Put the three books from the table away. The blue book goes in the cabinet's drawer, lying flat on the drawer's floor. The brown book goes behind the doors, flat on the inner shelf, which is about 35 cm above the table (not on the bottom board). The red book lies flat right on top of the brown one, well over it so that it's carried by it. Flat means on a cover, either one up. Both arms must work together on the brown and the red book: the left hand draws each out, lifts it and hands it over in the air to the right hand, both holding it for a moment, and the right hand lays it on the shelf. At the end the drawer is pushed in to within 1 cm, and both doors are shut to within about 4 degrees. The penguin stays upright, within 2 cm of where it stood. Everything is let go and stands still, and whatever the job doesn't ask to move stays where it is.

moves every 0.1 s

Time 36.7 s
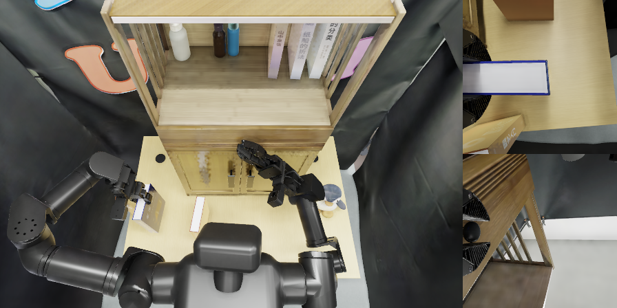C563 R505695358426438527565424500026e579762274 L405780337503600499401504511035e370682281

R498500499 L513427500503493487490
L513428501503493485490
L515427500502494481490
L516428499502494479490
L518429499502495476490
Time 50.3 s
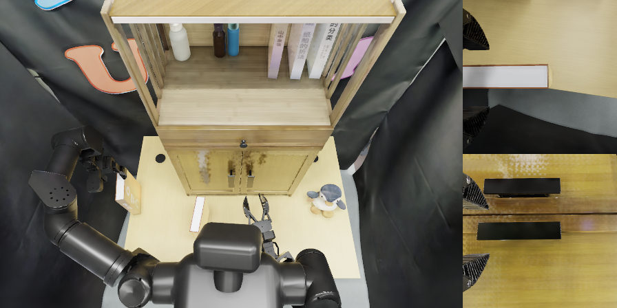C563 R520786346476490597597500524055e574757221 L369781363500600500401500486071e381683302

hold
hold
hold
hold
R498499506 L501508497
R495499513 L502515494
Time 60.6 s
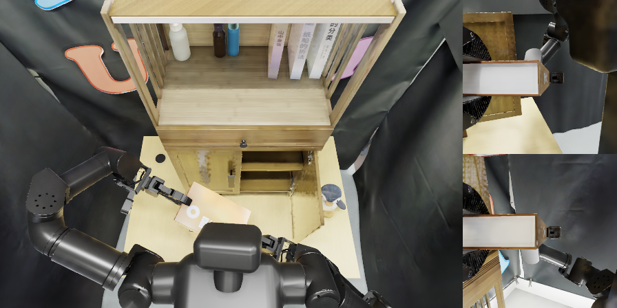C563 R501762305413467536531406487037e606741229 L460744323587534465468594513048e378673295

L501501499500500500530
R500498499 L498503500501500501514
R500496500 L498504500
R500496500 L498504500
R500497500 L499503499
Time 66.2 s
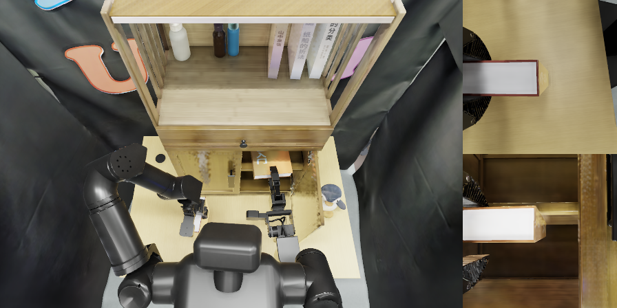C563 R539761366492502600499400502058e578757223 L461799326500600500401500513038e416662321

R500502495
R501501490
R501499477
R502499467 Le494503499
R502494471493500500500 Le494503499
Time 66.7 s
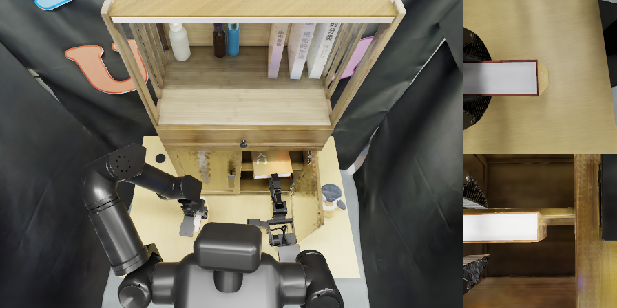C563 R540761356492504600499400504058e579753217 L461799326500600500401500514038e416663321

R501487479487500499500
R500476499489500500500
R499477515490500500500
R499481526496500499500
R499486531
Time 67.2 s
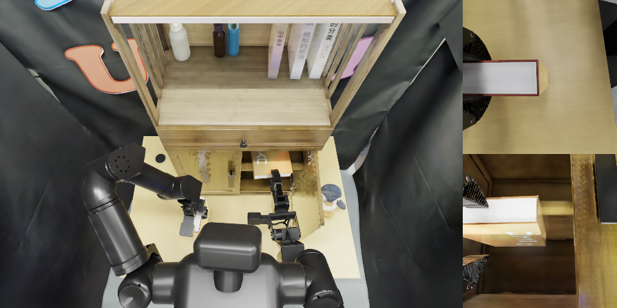C563 R539755359492522597498402522058e579755221 L461799326500600500401500513038e415663321

R499496532
R499496532
R500495532
R499496531
R500497522e503506525
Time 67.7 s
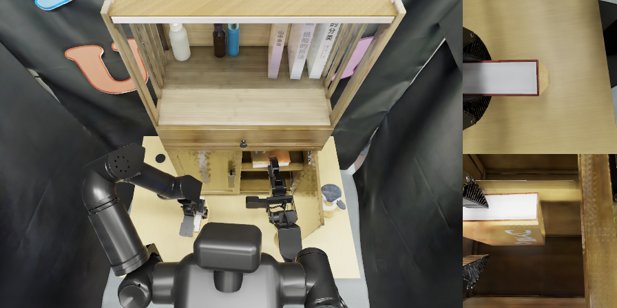C563 R538754374492522597498402522058e576763235 L461799326500600500401500513038e415663321

R500497512e507502516
R499498505
R499498502
hold
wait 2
R500499493 L500492500
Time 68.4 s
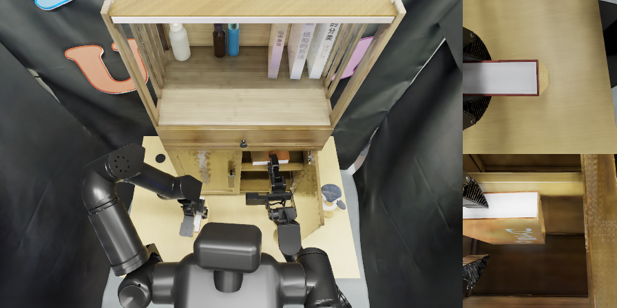C563 R538754375492521597498402521058e578762237 L461799326500600500401500513038e414662319

R501499484501499501500 L500484500
R497498465505496504500 L500467501499501494490
R494497451508494506500 L499455502498502489490
R489501447511490509506 L497456504496503481490
R485501451515487511506 L496463504495504475490e443505461
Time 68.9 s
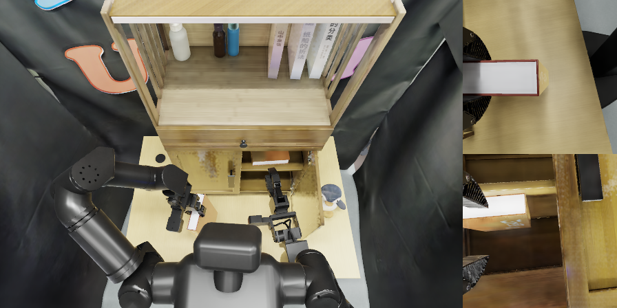C563 R534750356479501598509400503060e588750221 L462782325522597492404523518038e401657308

R484507454517485510507 L493471505493503472490e445521467
R483512455517484510500 L495475505492503471490
R484521450517481508500 L497474503492504472490
R485528446518479506500 L498473502492504472490
R489538443515477502505 L499458501492504471490
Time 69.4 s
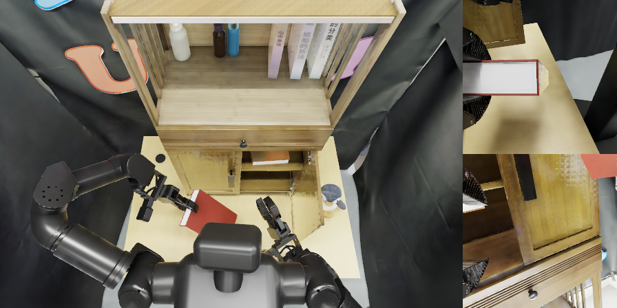C563 R525756330451464579530408476066e603737219 L460768324566571475431570519038e382669297

R490540441513476499500 L497445501492504472490
R491533442508473496505 L496443502493503474490
R490525445503471493500 L495449502494503475490
R488511458501474492500 L501467499496502482490
R484501469498478493500 L509482497497501489490
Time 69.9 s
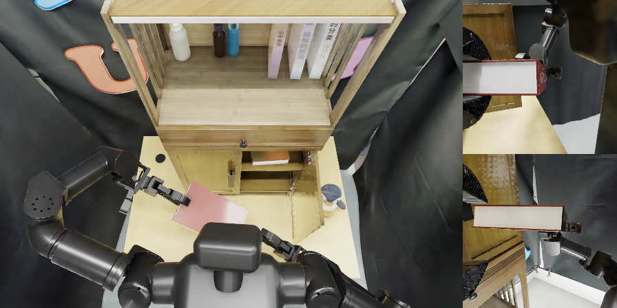C563 R521768304420462547533408481071e613732231 L458747324585539465463592514038e377676294

R481493485499486495500 L508491497498500495490
R481491496500492498500 L506494498
R488493500500497500500 L505495499
R495497501 L504494499
R499499500 L503495499
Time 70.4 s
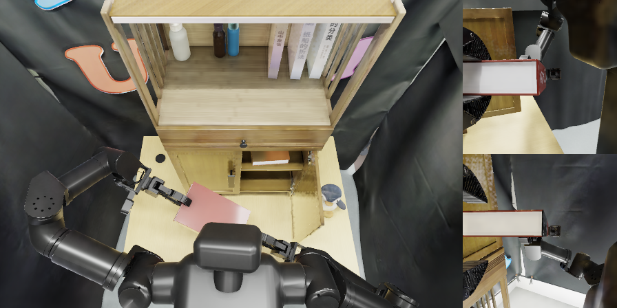C563 R514766301413466536531406487071e616731235 L459746323586536464466593513038e377676294

L503495500
L503494500
L503495500
L502497500
L500499499e498504499
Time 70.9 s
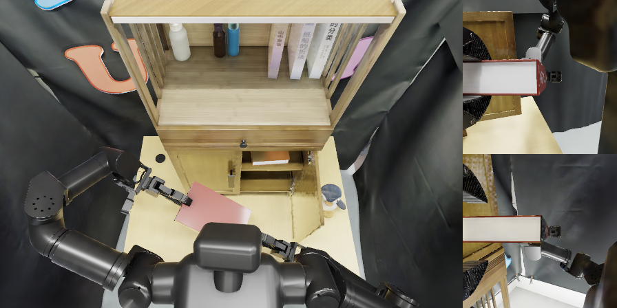C563 R514766301413466536531406487071e616731235 L460744323587535465467594513038e377676294

Le498504499
hold
hold
hold
R492497502
R485495504
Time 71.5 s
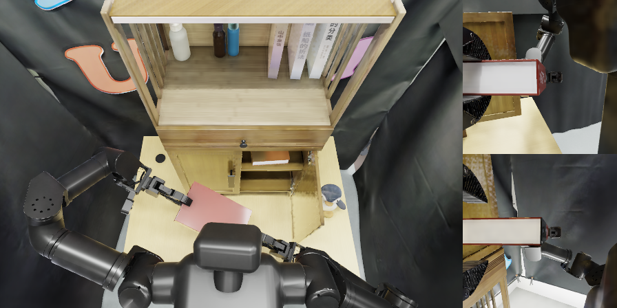C563 R513766301413467536531406487071e615731235 L460744323587535464468594513038e377677294

R477491508500499500493
R472489510500499500493
R477489508501500501460
R484492505501500501460
R492497502500499500460
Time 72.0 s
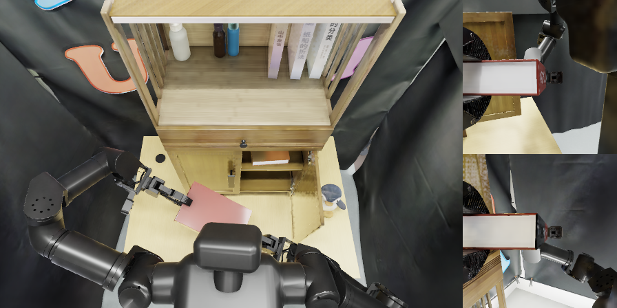C563 R502762305413466536531406487040e611737235 L460744323587535464468594513038e376677293

R497498500500499500460
R498499499500499500463
R498499499500499500463
R499499499500499500463
R499499499
R499499499
R499499499
R499499499
R499499499
R499499499 L501500500500501500533
R499499499 L501500500500501500533
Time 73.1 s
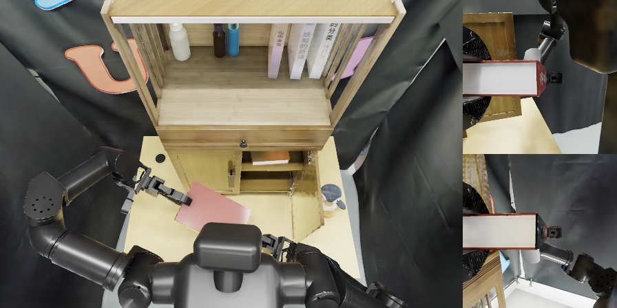C563 R502762305413467536531406487038e611738235 L460744323587534465468594513039e377677294

R499499499 L501501500501500500530
R499498499 L499503500501500500513
R500497500 L499503499
R500497500 L499502499
R500498500 L499502500
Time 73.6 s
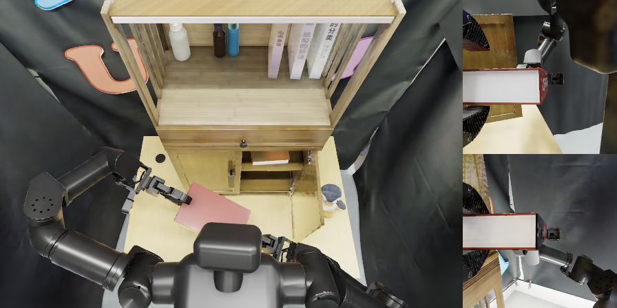C563 R501762305412468535530405488037e611738235 L460744323587534465469594513069e376677293

R500498500
L493498503
R500499499 L487495505
R509503497501502501490 L474490512
R517507494501503501490 L464485518
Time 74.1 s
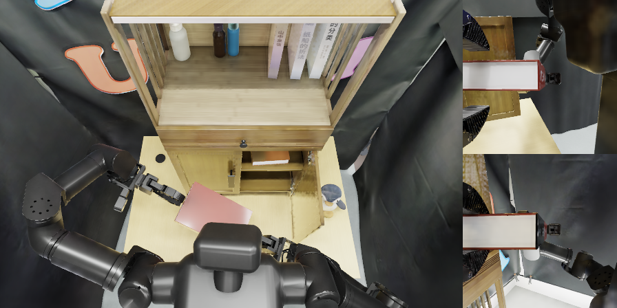C563 R502761304413465535532406486037e611737235 L454742324587533463469594513069e376677293

R533519495501512502490 L470487517
R545526495503521505490 L479490512
R545528498503527506490 L490495506
R542526501503529506490 L497498503
R538518507504531507490
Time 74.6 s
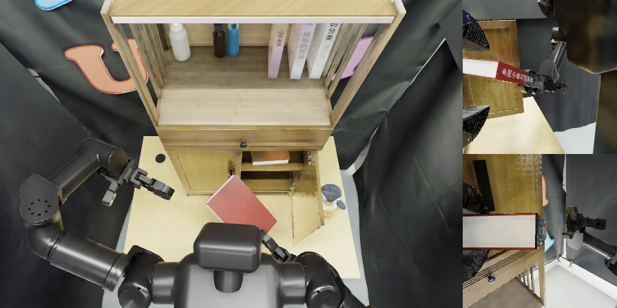C563 R524771304439452564532412465037e601738219 L445738329587534464469594513069e376676292

R534514510504531506490
R531504516504531505490
R530498521504530505490
R526483533503530503490 Le502495501
R522473544500529500490 Le502495502
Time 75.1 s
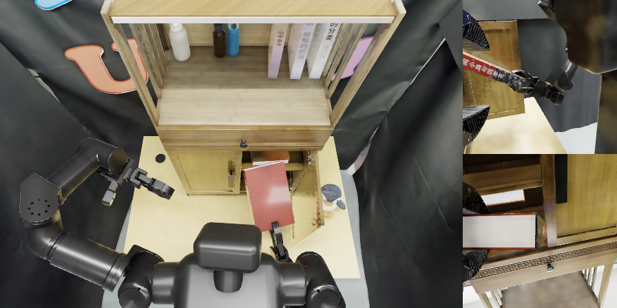C563 R539769317484445582514416447037e580746208 L445738329587534465469594514069e376676292

R515462551493521498490
R508460553486514497490
R503463548482507497490
R500468544479502498490
R496473542479498498490e518504512
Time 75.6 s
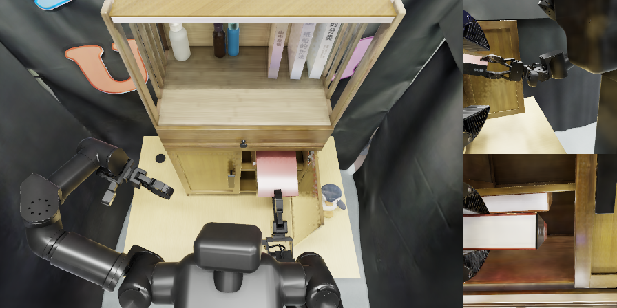C563 R542755343497477597502403477037e574747207 L445738329587534465469594513069e376675292

R495474543481497498490e518513524
R494477549485496498490
R494477553489496498490
R498484544495498498490
R500488532500500499490
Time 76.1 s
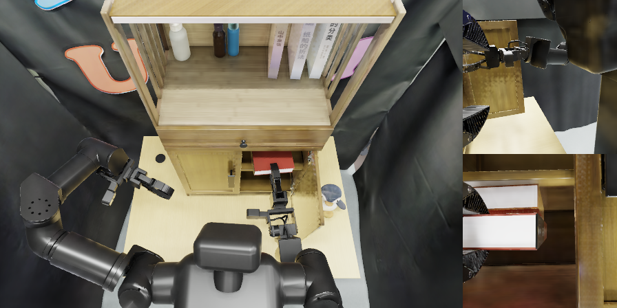C563 R538749364491501600501400501037e578757223 L445738329587534465469594513069e376675292

R501502520499500499522
R501509513498500499521
R502509507499501499519
R502512504499501499508
R501509502e506499504
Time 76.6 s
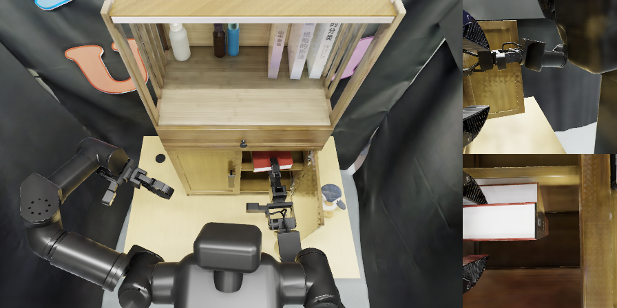C563 R538750370492501600501400501058e577760229 L445738329587534465469594513069e376675292

R501506501e506499504
R500505500
R501505500
R501505499
R501505497
R502505485
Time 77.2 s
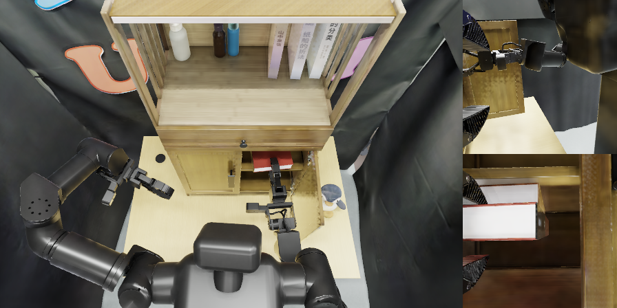C563 R539750369492501600500400501058e578759228 L445738329587534465469594513069e376675292

R502505473
R502502469496500499500
R502499470492500499500
R501489485487500499500
R500482500484500499500
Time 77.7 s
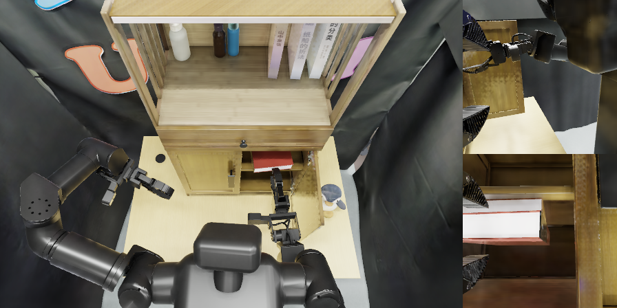C563 R540750358492513599498401513058e581754220 L445738329587534465469594513069e376675292

R499480517491500500500
R499486527
R499497531
R499501531
R500501527
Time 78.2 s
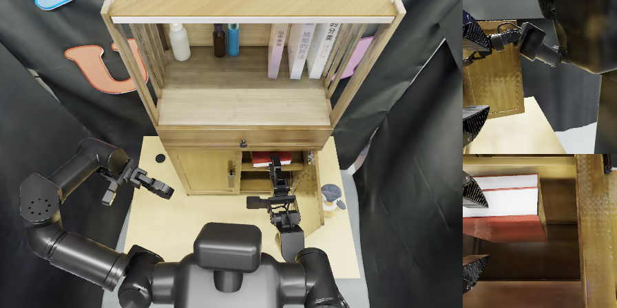C563 R538744371491520598499402520058e577763237 L445738329587534465469594513069e376675292

R500502522
R501502512e504502516
R501504504e506500508
R500504501
R500504500
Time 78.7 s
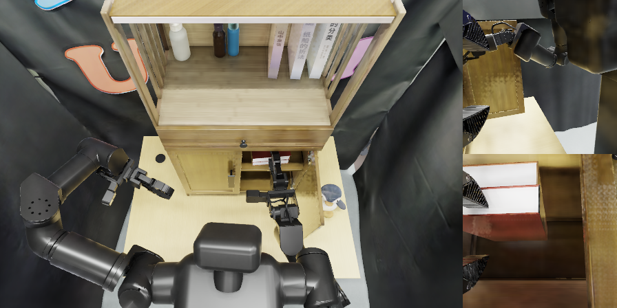C563 R538743375492520598499402520058e577764243 L445738329587534465469594513069e376675292

R501504500
R501504500
R501504500
R501503500
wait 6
R500500492
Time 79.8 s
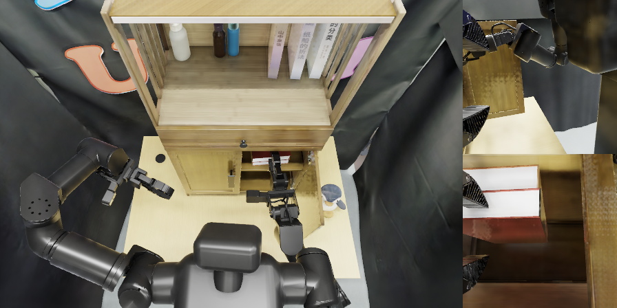C563 R538744375492521597498402521058e578763240 L445738329587534465469594513069e376675292

R500501484
R499511467504499498500
R497523454506498496500
R493546449507497494500
R492556451510496494500
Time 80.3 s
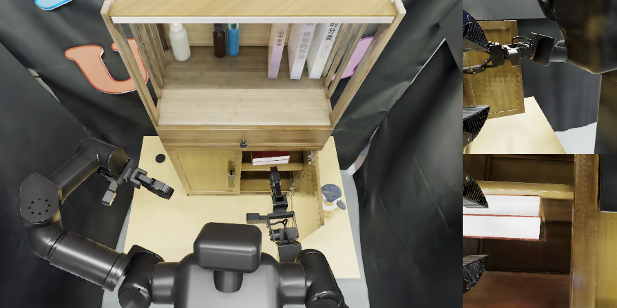C563 R538753357491506599492400505058e583753221 L445738329587534465469594513069e376675292

R492569452508494494490
R494568455508494495490
R498564455507493498480
R500562453505492500485
R503558451503490502479
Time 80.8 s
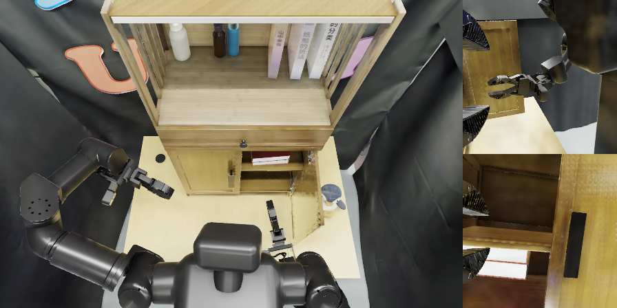C563 R537780337480491598489401489040e588744211 L445738329587534465469594513069e376675292

R506555450502489504485
R511552448499487504479
R515550447497486505485
R522544447494484504483
R527542448492483504489
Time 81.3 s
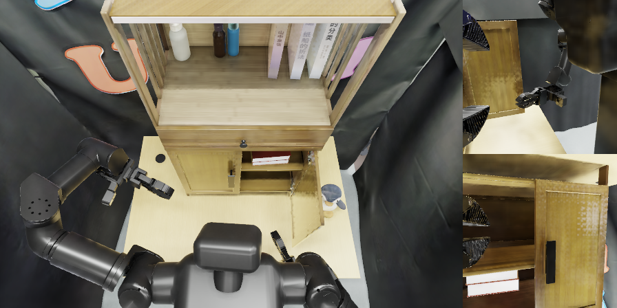C563 R544806307456490589503401490010e599738216 L445738329587534465469594513069e376675292

R536535450489481502494
R542532452486480499500
R551521463484480497500
R556513471483480496500
R553498495489487498500
